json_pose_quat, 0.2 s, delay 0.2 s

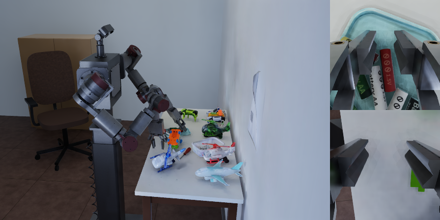R 304 -143 50, 4 31 -95, 99 -14 -1, 42. L 435 195 26, 42 34 -84, 63 -78 0, 21. Camera 515 -1774 879, -10 93 -34, 99 11 0
{"right": {"position": [0.304, -0.143, 0.050], "rotation": [0.105, -0.747, -0.646, -0.117], "gripper": 0.042}, "left": {"position": [0.435, 0.195, 0.026], "rotation": [0.095, -0.904, -0.321, -0.266], "gripper": 0.021}}

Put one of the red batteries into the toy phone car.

{"right": {"position": [0.306, -0.145, 0.050], "rotation": [0.103, -0.748, -0.645, -0.117], "gripper": 0.043}, "left": {"position": [0.425, 0.181, 0.022], "rotation": [0.087, -0.918, -0.278, -0.269], "gripper": 0.020}}
